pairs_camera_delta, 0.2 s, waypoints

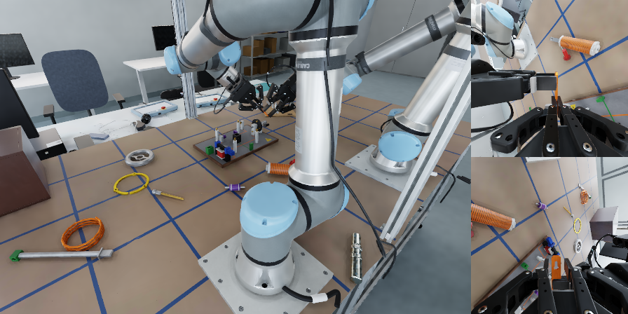R 128 -179 905, -69 66 29, -70 -53 -47, 31. L 110 -195 942, 71 52 47, -68 67 29, 4. Camera 579, -1 -84 -54

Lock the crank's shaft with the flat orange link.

R: position x=+10 y=-8 z=-5 rotation rx=-0.1 ry=-0.3 rz=-0.2 grip=-1 | L: position x=+0 y=+0 z=+0 rotation rx=-0.1 ry=-0.2 rz=+0.3 grip=-4
